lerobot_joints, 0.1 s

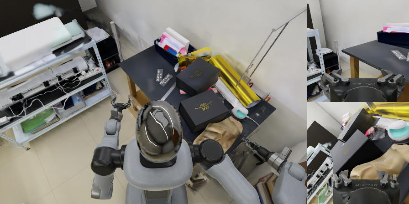R joints -156 55 96 98 79 -30 -65, 161 -526 185, 79 43 -43, 2 -73 -69, 76. L joints 85 -77 -34 -116 -12 25 4, 543 226 105, 95 -13 -27, -14 -99 -2, 102. Camera -198 20 1214, 53 -2 -85, -4 -100 -1
{"right_j1.pos": -156.0, "right_j2.pos": 55.2, "right_j3.pos": 96.2, "right_j4.pos": 98.0, "right_j5.pos": 78.9, "right_j6.pos": -30.0, "right_j7.pos": -64.9, "right_grip.pos": 74, "left_j1.pos": 84.7, "left_j2.pos": -76.7, "left_j3.pos": -33.6, "left_j4.pos": -115.8, "left_j5.pos": -11.6, "left_j6.pos": 25.3, "left_j7.pos": 3.6, "left_grip.pos": 100}

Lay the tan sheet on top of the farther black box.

{"right_j1.pos": -156.7, "right_j2.pos": 54.2, "right_j3.pos": 93.8, "right_j4.pos": 95.1, "right_j5.pos": 80.5, "right_j6.pos": -30.5, "right_j7.pos": -66.6, "right_grip.pos": 74, "left_j1.pos": 84.7, "left_j2.pos": -76.7, "left_j3.pos": -33.6, "left_j4.pos": -115.8, "left_j5.pos": -11.6, "left_j6.pos": 25.3, "left_j7.pos": 3.6, "left_grip.pos": 100}
